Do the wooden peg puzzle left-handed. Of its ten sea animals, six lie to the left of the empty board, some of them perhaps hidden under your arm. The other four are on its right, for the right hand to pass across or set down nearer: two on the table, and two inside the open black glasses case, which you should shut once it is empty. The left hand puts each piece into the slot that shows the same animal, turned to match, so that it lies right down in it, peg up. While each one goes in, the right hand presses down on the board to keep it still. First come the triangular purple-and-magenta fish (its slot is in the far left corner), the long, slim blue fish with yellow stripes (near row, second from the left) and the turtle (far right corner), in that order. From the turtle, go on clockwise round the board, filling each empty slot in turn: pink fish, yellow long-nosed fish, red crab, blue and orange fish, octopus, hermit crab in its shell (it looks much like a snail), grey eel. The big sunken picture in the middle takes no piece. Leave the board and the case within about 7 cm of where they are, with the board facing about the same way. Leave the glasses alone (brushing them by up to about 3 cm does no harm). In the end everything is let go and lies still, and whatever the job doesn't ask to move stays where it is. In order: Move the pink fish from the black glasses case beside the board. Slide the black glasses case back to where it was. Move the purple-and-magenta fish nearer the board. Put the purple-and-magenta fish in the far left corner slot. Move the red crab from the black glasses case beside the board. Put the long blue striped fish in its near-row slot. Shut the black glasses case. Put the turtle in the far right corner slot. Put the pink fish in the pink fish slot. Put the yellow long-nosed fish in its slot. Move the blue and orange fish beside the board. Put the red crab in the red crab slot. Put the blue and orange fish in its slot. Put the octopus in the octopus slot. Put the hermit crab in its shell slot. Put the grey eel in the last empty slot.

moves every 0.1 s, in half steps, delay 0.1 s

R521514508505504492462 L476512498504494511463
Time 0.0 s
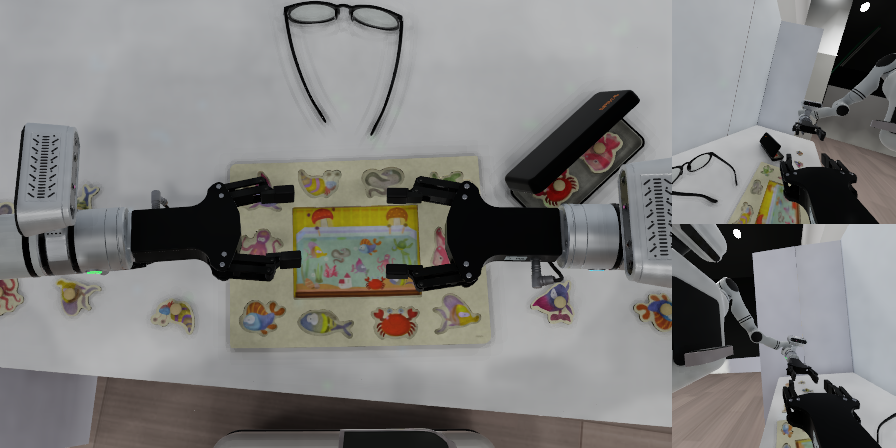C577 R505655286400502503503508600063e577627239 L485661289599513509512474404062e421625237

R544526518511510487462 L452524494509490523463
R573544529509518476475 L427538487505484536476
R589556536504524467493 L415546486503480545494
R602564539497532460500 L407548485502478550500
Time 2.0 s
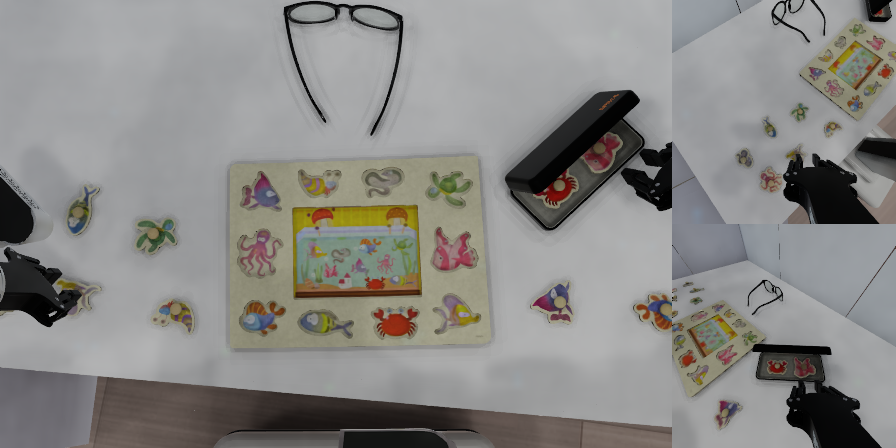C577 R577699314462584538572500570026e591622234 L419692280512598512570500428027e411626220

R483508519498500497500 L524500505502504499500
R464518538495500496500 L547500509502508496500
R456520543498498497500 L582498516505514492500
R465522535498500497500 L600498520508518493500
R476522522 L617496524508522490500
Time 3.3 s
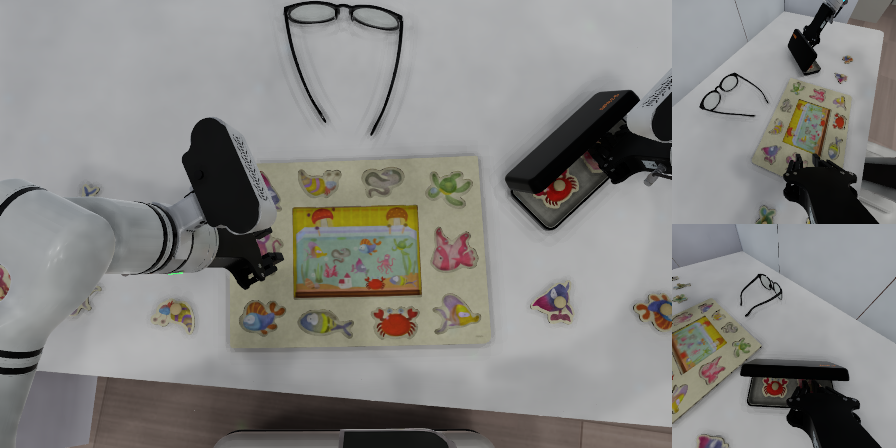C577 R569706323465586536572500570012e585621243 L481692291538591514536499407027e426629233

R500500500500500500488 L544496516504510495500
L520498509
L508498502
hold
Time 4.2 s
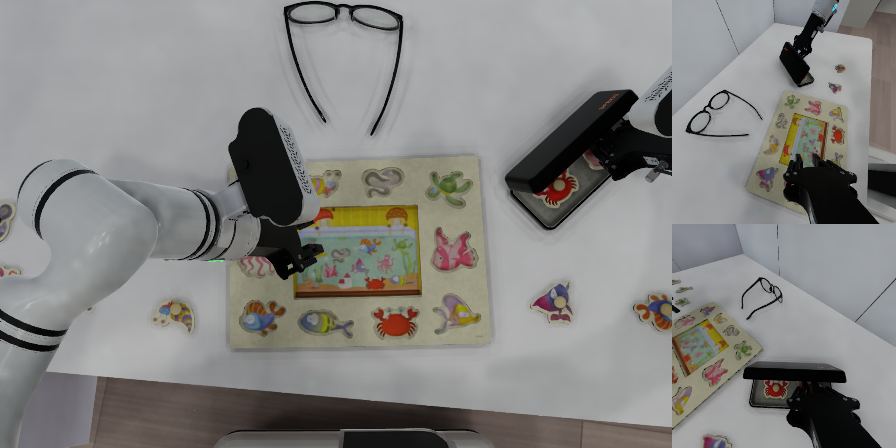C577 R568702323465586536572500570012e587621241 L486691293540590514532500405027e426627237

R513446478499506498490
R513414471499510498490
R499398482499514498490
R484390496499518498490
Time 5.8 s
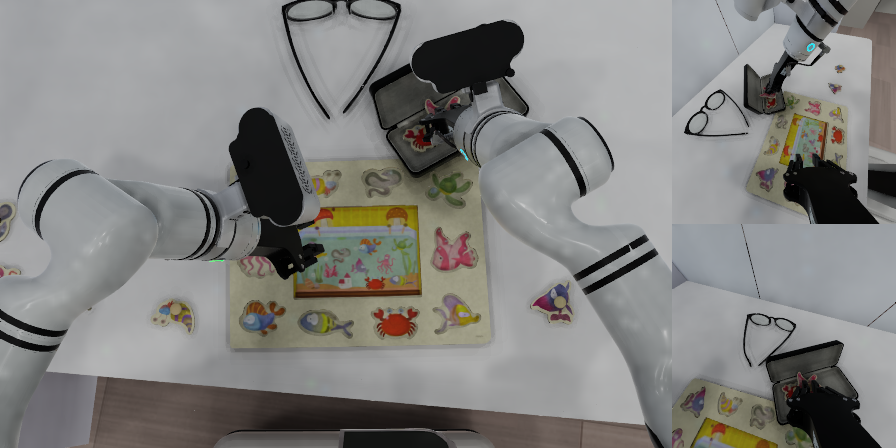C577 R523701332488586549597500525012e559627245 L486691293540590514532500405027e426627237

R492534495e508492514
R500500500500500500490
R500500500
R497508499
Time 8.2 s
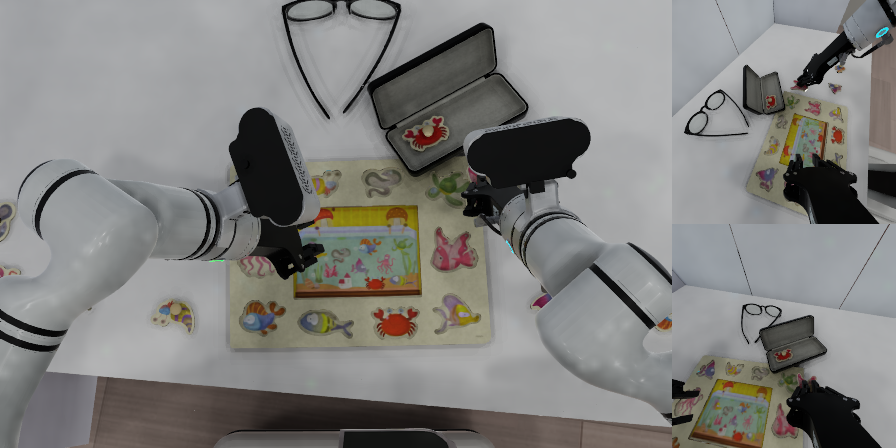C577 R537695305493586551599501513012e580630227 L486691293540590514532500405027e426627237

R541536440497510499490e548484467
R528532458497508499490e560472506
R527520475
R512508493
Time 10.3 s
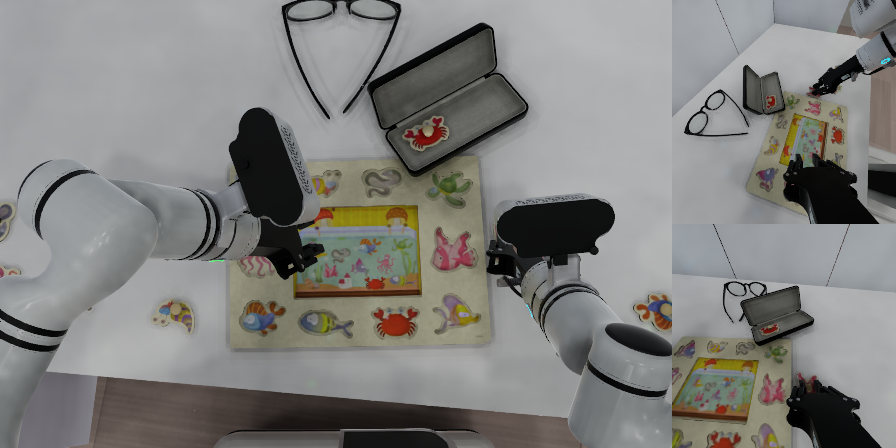C577 R543707295496586550600501507024e593620233 L486691293540590514532500405027e426627237

Re497506488
R499478503498498501500
R502450511498494501500
R512442556497482499500
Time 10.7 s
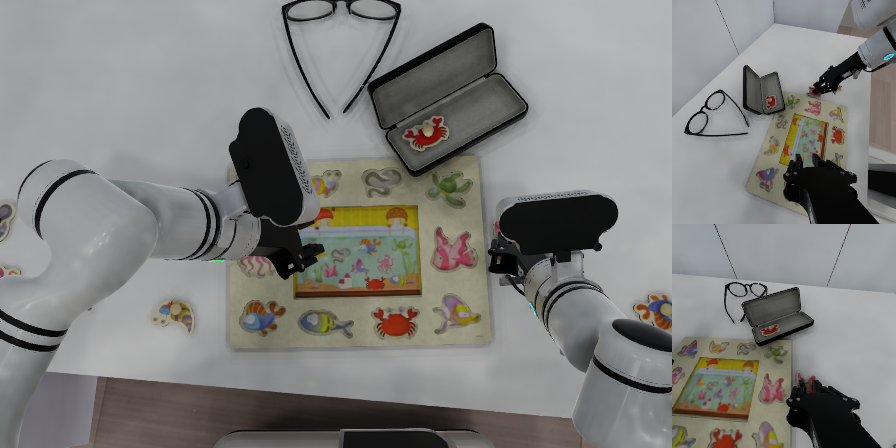C577 R543702296494587549600502509024e595616237 L486691293540590514532500405027e426627237

R522452587493470497500
R522464619495464496500
R514482629493462497500e485428584
R507486621495468499500e463454571
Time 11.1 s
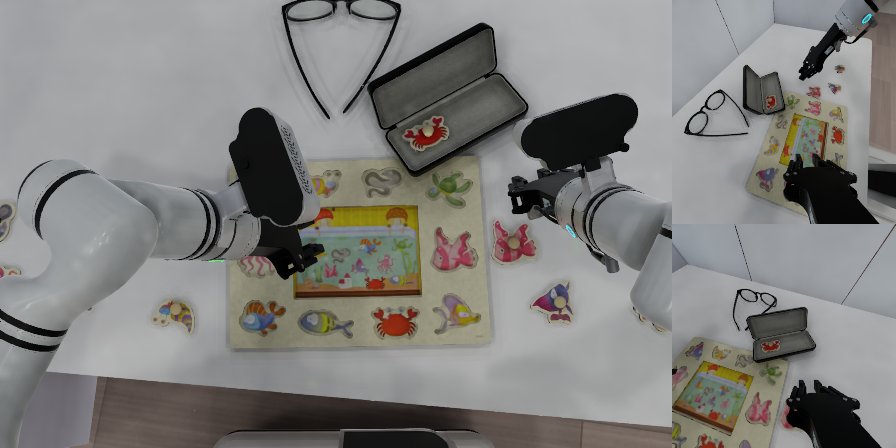C577 R547697313487590542595499532024e598604250 L486691293540590514532500405027e426627237

R497488604495476503500
R492492577497484502500
R488492554498492504500
R486498523
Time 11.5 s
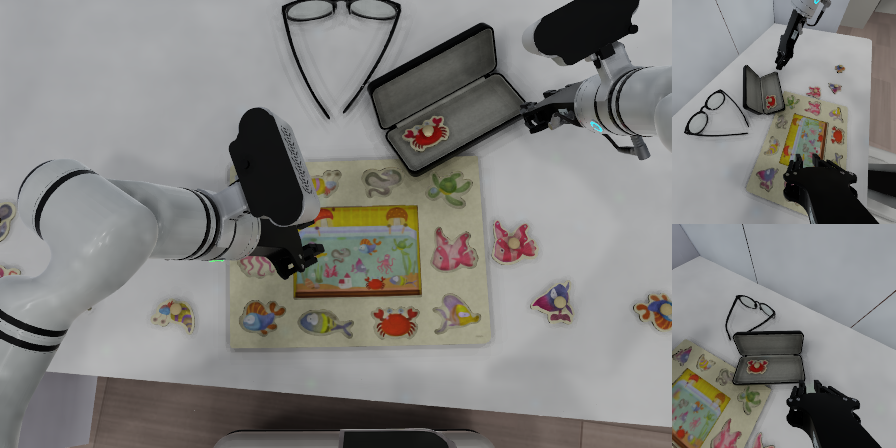C577 R549696334481591536588499548024e589598261 L486691293540590514532500405027e426627237

R491500505
R495500499
hold
hold
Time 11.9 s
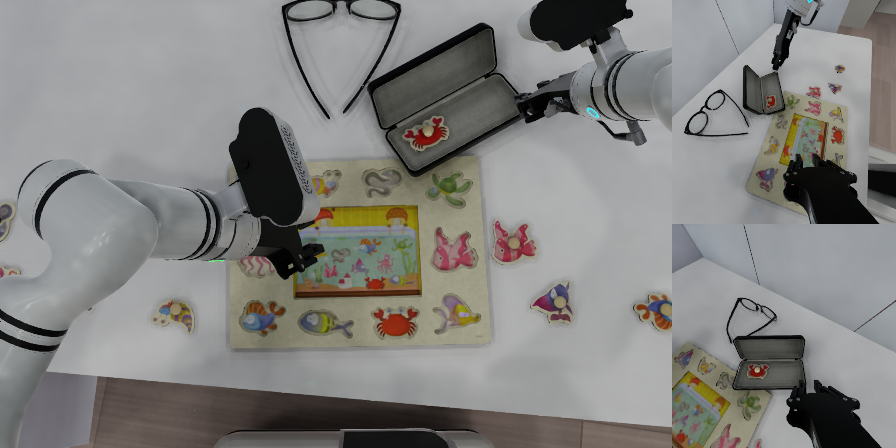C577 R548696335480591535588501548024e586599263 L486691293540590514532500405027e426627237

hold
R492512514
R484524528
R476530522
R474530515
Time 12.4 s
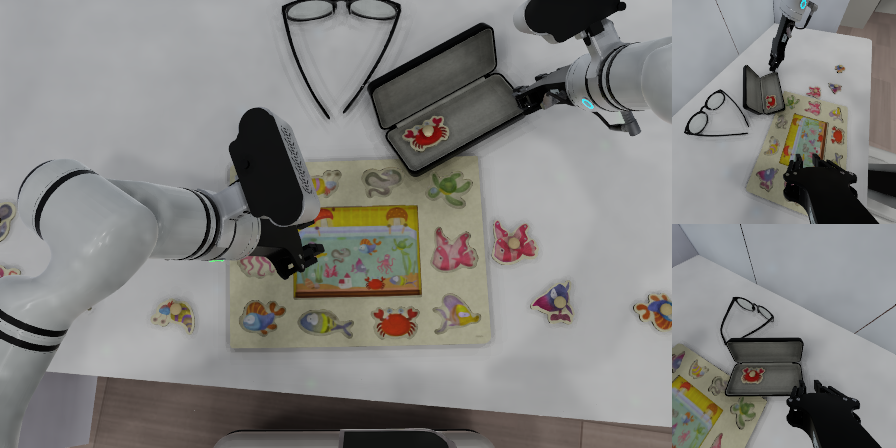C577 R548699338481592535588500548024e582600264 L486691293540590514532500405027e426627237

R486526508
R489518504
R494510501501500502476
R496502500500502500476
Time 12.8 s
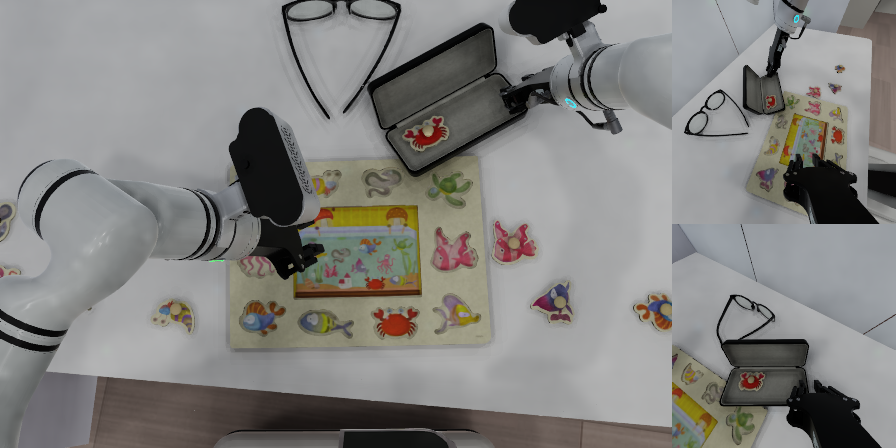C577 R546704340480591536588500548013e575603265 L486691293540590514532500405027e426627237

R497500499500500500487
hold
hold
hold
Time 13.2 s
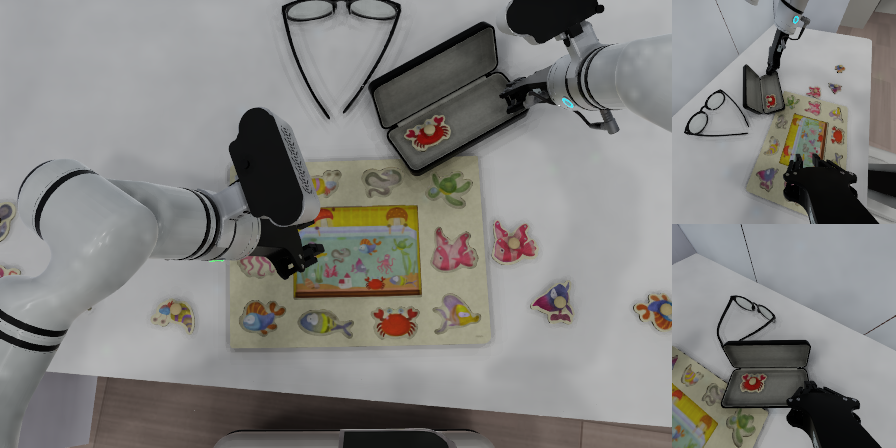C577 R545703340480591536588500548004e575603265 L486691293540590514532500405027e426627237

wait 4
R508496502500502500497
R515490505
R531490509500508500497
R543492509500512500497
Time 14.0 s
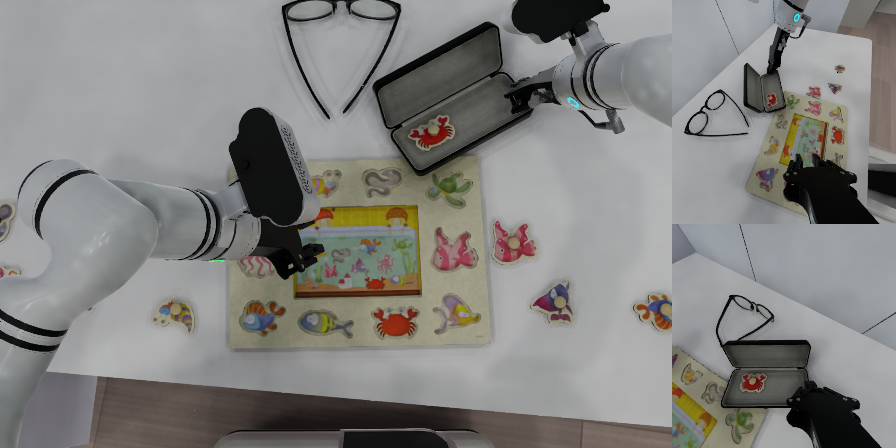C577 R548702341481591536588500547004e577603265 L486691293540590514532500405027e426627237

R557496506500516500497
R566496505500516500497
R570496500503514501497
R571498495503512501497
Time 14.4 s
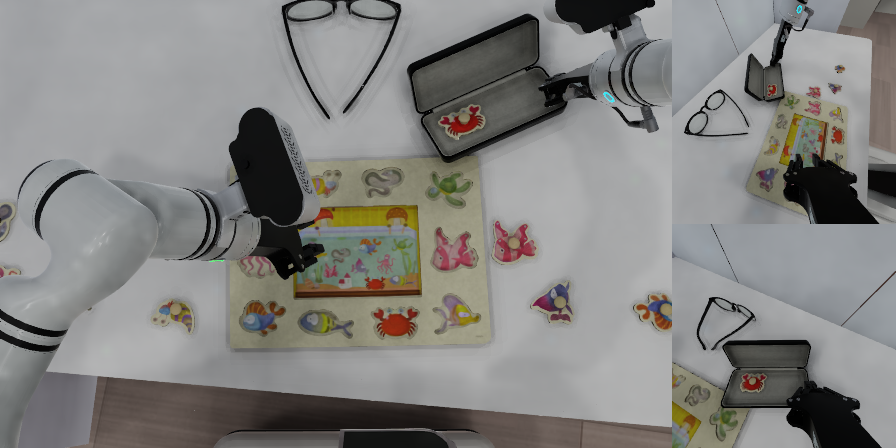C577 R560702341484591537593501538004e582602263 L486691293540590514532500405027e426627237

R577500489505510501497
R574500488508510502497
R569502482511506503497
R560500480514502503497
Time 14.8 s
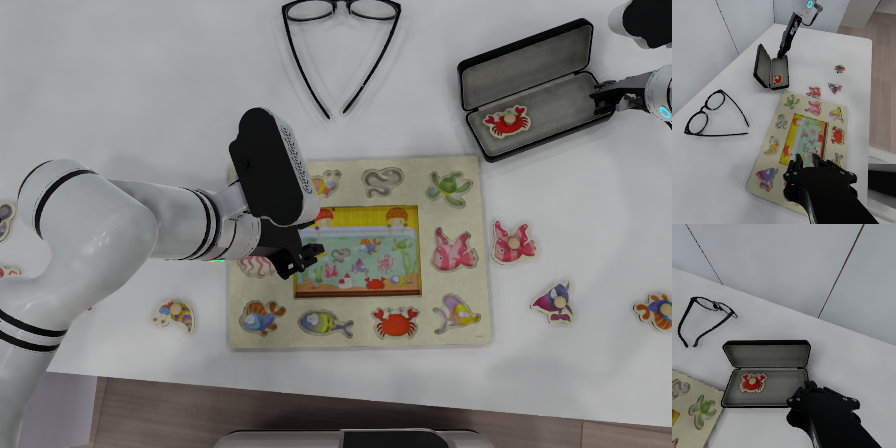C577 R572702338485590542594500534004e591603257 L486691293540590514532500405027e426627237

R555502472518504508497
R554504466521504508497
R549508461518504508497
R542508465518504508497
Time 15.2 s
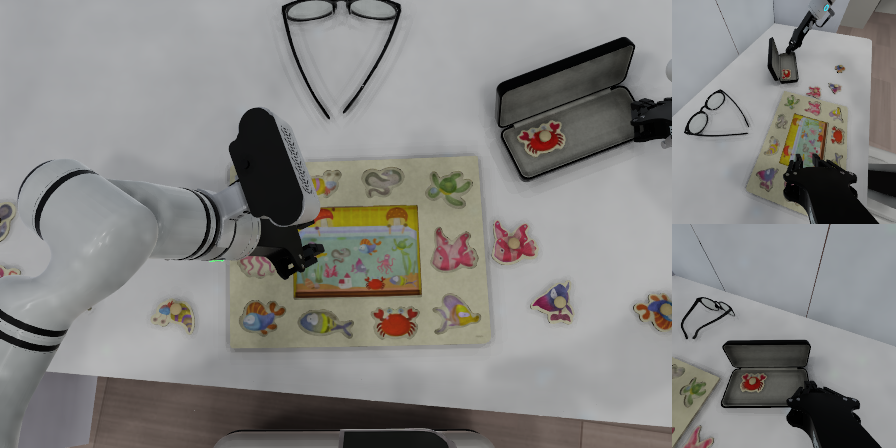C577 R583703331480581555594500534004e601608241 L486691293540590514532500405027e426627237

R530508473516504507497
R522514471510506508497
R510510485506504506497
R505510492
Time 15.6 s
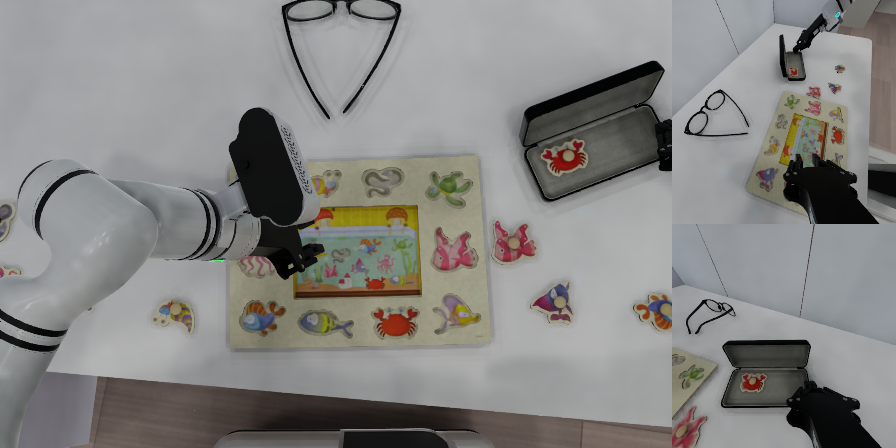C577 R588705326478576562594500533004e603613231 L486691293540590514532500405027e426627237

R497502499501502502522
R498500501501502502522
R501500502500500500516
hold
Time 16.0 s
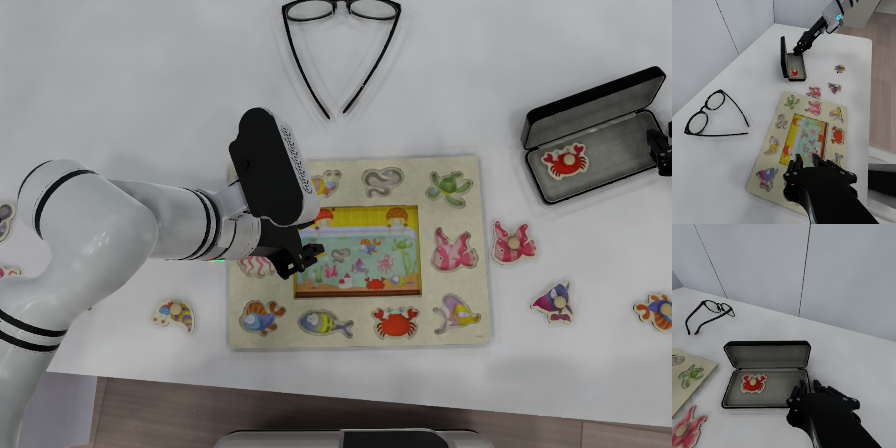C577 R588705326478575562594500533024e602613230 L486691293540590514532500405027e426627237

hold
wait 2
R502484496
R503468493
R494462448497484495500
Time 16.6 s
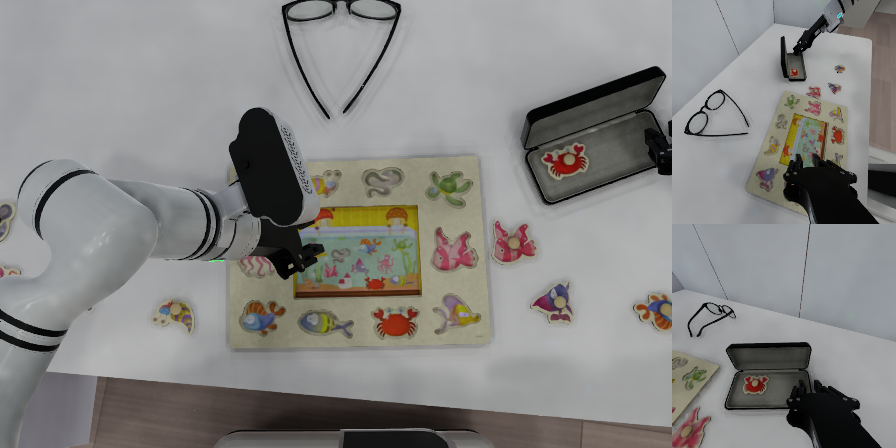C577 R587702326477575562595502532024e605610228 L486691293540590514532500405027e426627237

R479464398490470492500
R465488372481452488500
R453500374479440485500e524468474
R438502376479436485500e517472490
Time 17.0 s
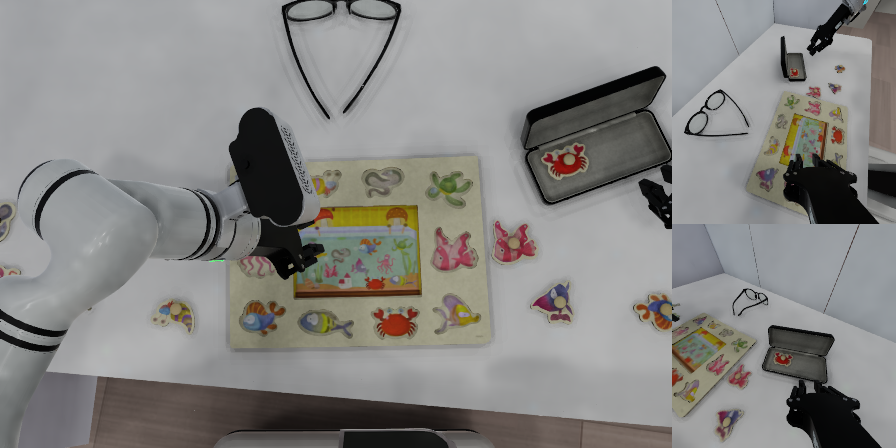C577 R578697303465583544579500562024e612602221 L486691293540590514532500405027e426627237

R438502376482432481500
R448504389487442482500
R454502407493450484500
R468512431495466487500
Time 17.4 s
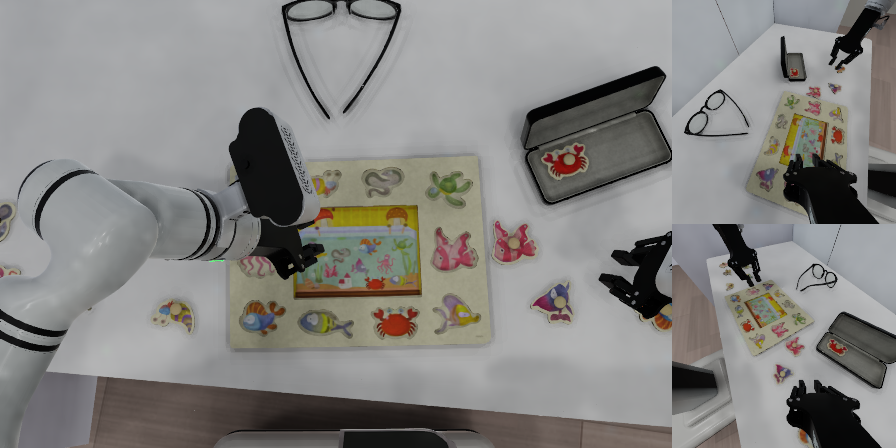C577 R565698279462591519545500589024e615597221 L486691293540590514532500405027e426627237

R479518457498478492500
R490512480500488496500
R494502494
hold
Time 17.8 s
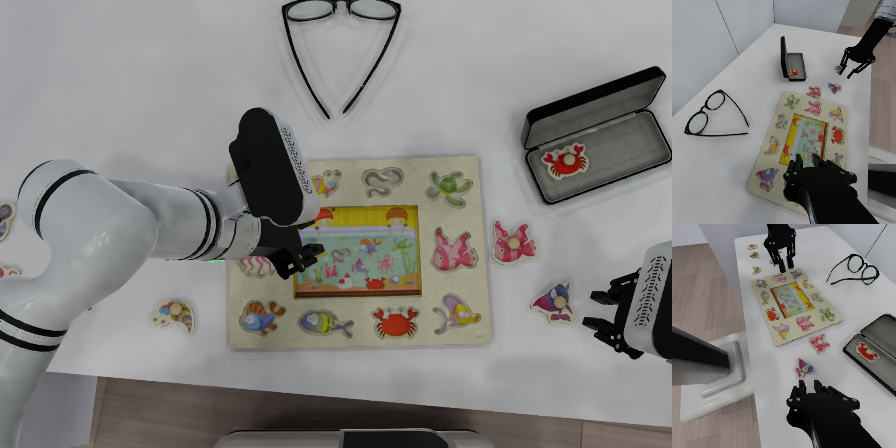C577 R562700274464592514536500593024e615597223 L486691293540590514532500405027e426627237

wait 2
R481510507
R464520514
R458526516
R468528512
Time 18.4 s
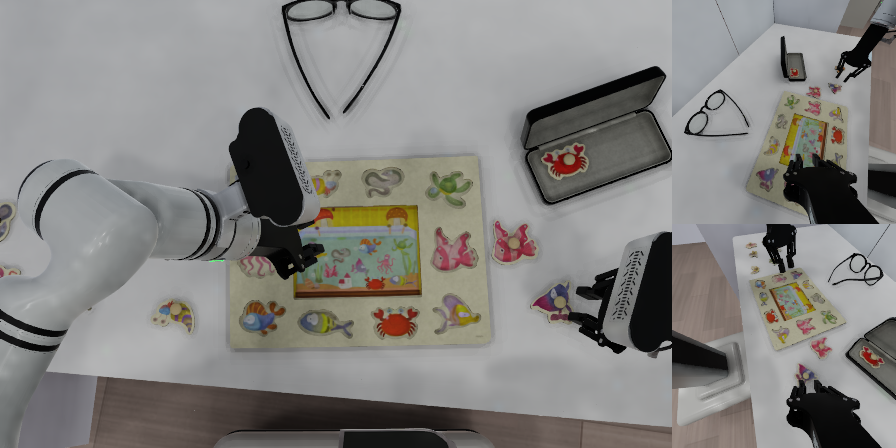C577 R558703276464592514536500593024e613600225 L486691293540590514532500405027e426627237

R478524506
R484518505
R492510502500500500476
R497502502500500500476
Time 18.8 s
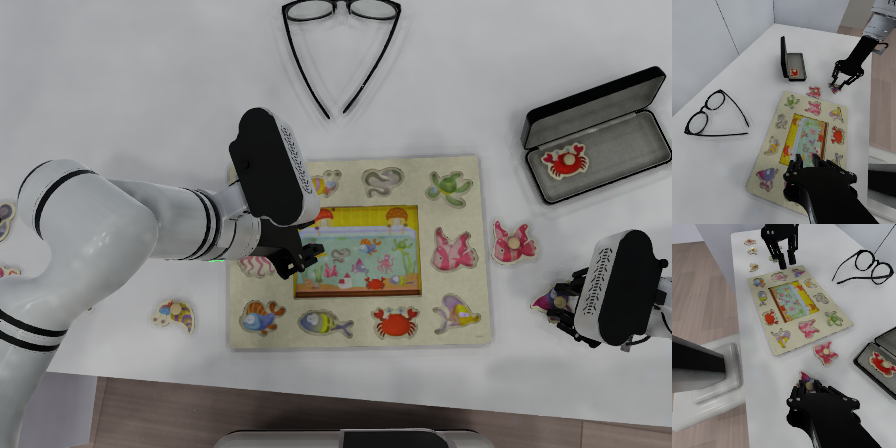C577 R554707277464592514536500593013e610604227 L486691293540590514532500405027e426627237

R500500500500500500487
R500500500500500500488
R500500500500502500488
hold
hold
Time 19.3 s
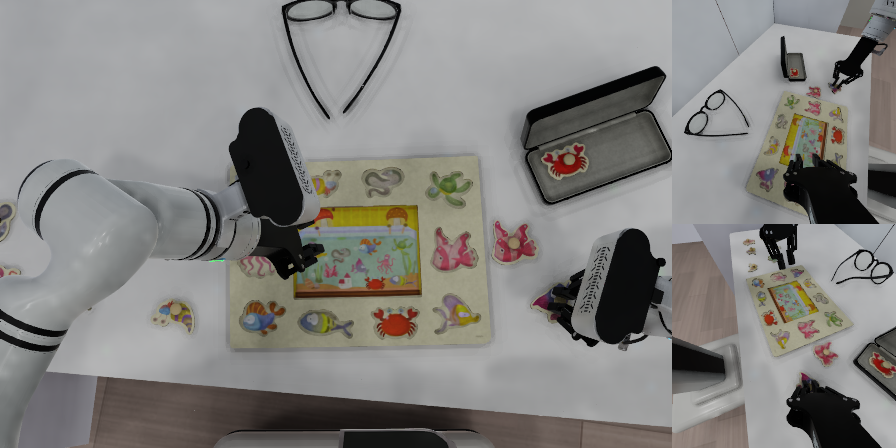C577 R554707277464592514536500593012e610604228 L486691293540590514532500405027e426627237

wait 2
R497484499500490500490
R496466500500482500490
R495468503500458500490
R497480502500434500490
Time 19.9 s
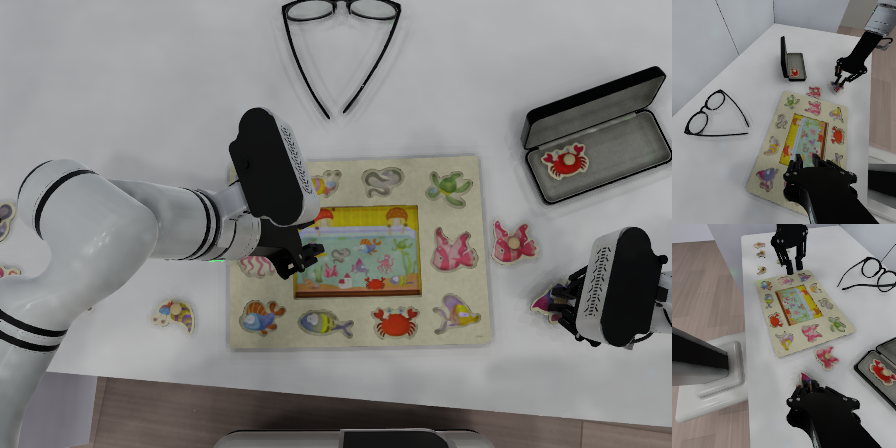C577 R553703276462592508518499598012e610602232 L486691293540590514532500405027e426627237

R492486502498426501490
R485488502498422501490
R479490501498420501490
R480490502500420500490
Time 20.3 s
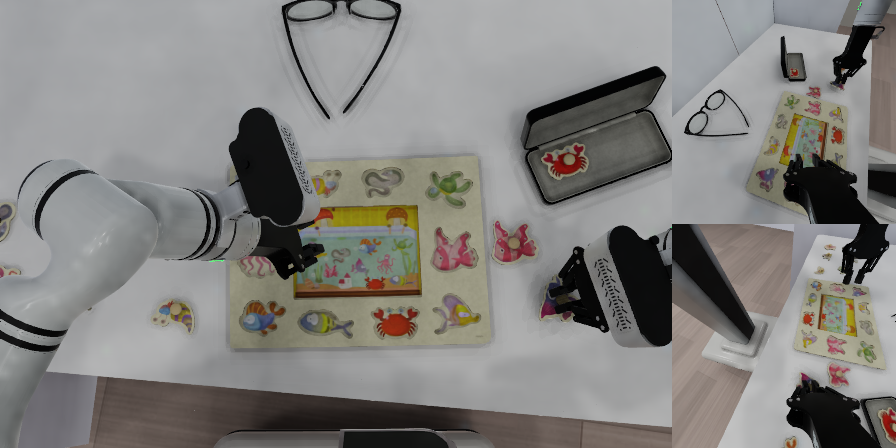C577 R553701276465592485460499592012e603600246 L486691293540590514532500405027e426627237

R479492501500420500490
R481494500499418498490
R479496501499418498490
R480496502500418500490
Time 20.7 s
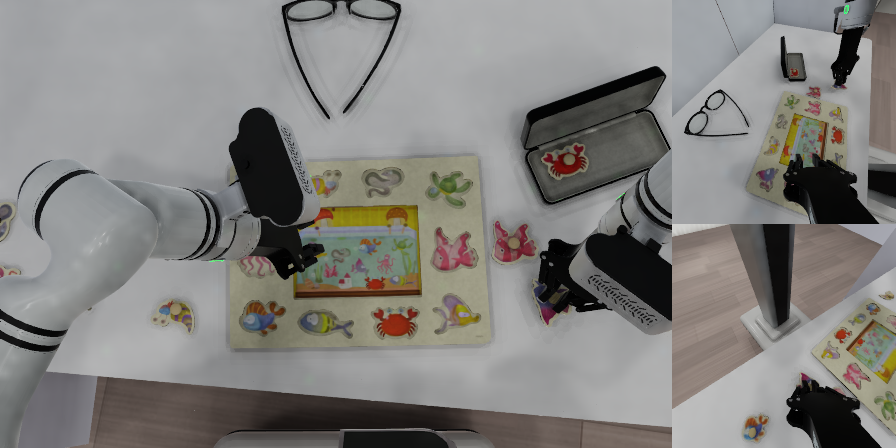C577 R550700276477593470419499558012e591600259 L486691293540590514532500405027e426627237

R482498501500418500490
R484500500499418498490
R482500501499418498490
R482500501499418498490
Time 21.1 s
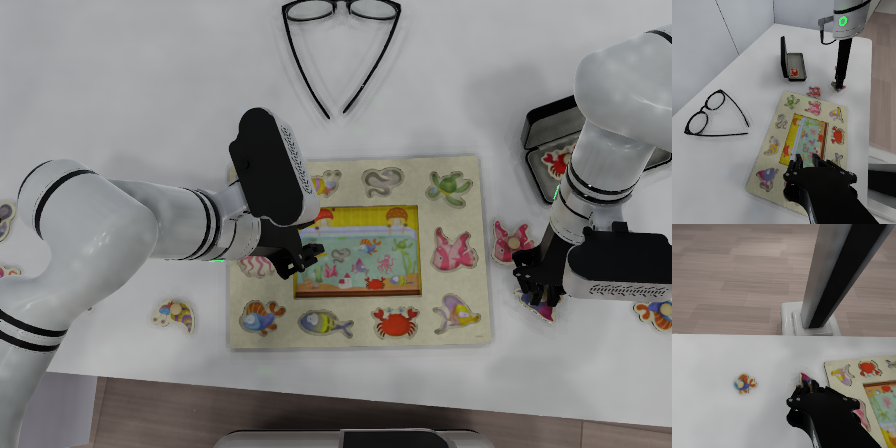C577 R547700277502592462400499492012e572600268 L486691293540590514532500405027e426627237

R485502502501418497490
R486504504502418499490e448508503
R486506504500416500490e458510500
R489508502502418499490
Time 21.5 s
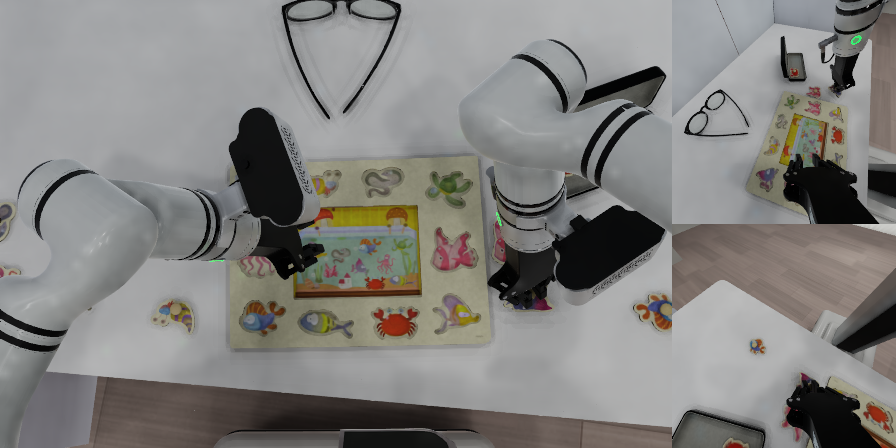C577 R545701278524593471424499435012e561600270 L486691293540590514532500405027e426627237

R489508502502426499490
R490510503502434499490
R491518505502458499490
R492526502500480500490
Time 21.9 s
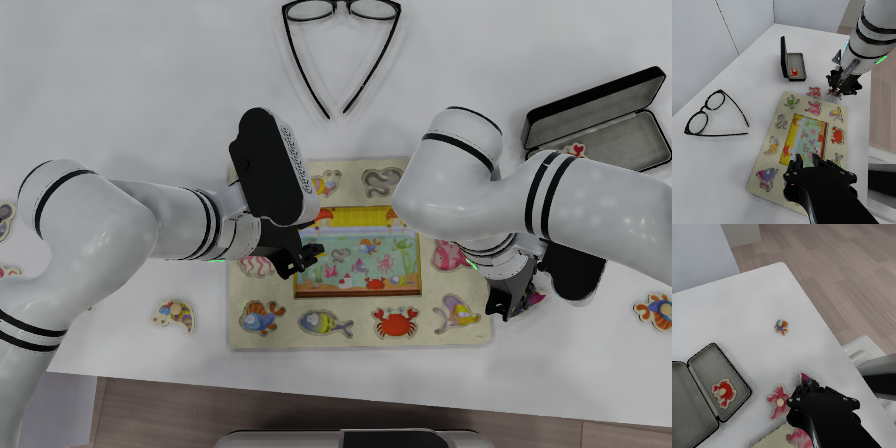C577 R543704278535593485461500408012e556601269 L486691293540590514532500405027e426627237

R497522502500492500490
R497516499
R500508500500500500514
R500502500500500500513
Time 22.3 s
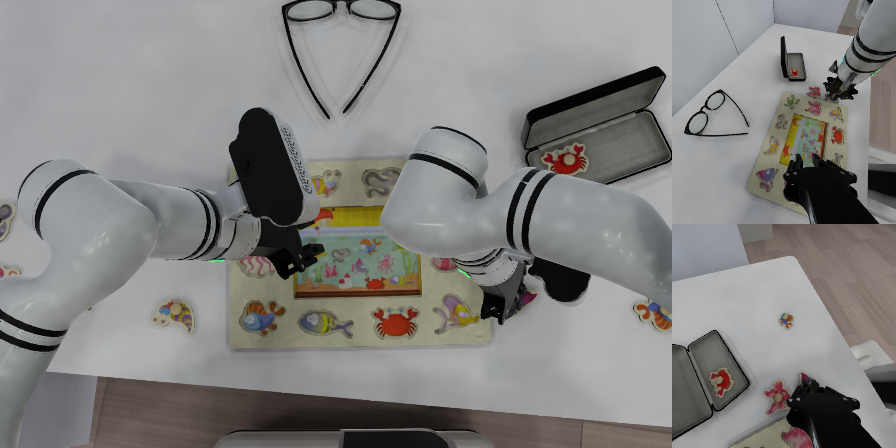C577 R543707278535593487464500407014e554603268 L486691293540590514532500405027e426627237

R500500500500500500510
hold
hold
hold
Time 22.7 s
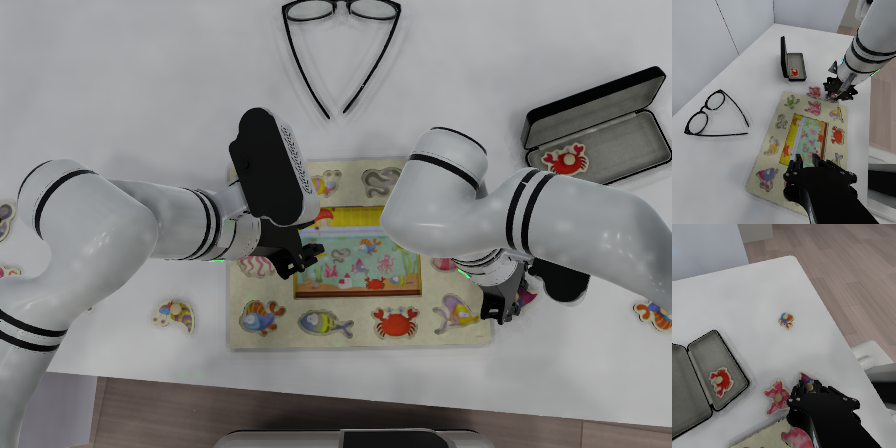C577 R543707278535593487464500407024e554603269 L486691293540590514532500405027e426627237

hold
R502482499500516496500
R501462497499530494500
R495446496497548495500
R495438496494564494500
R496436498492572491476
